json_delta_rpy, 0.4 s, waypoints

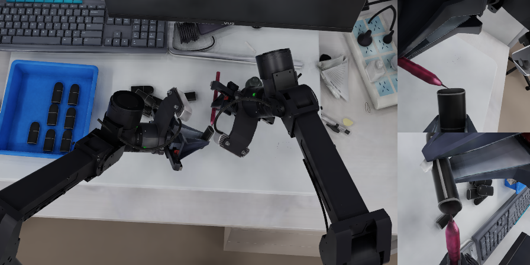R 410 -36 123, 17 67 -72, 11 72 69, 8. L 339 -9 106, 20 -89 -41, -81 -39 44, 20. Camera -1 -39 1110, 33 3 -94, 10 -99 0

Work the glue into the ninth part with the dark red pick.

{"right": {"position": {"x": 0.0, "y": 0.0, "z": 0.1}, "grip": 0.00}, "left": {"position": {"x": 0.1, "y": 0.0, "z": 0.2}, "rotation": {"roll": -0.1, "pitch": -0.1, "yaw": 0.0}, "grip": 0.09}}
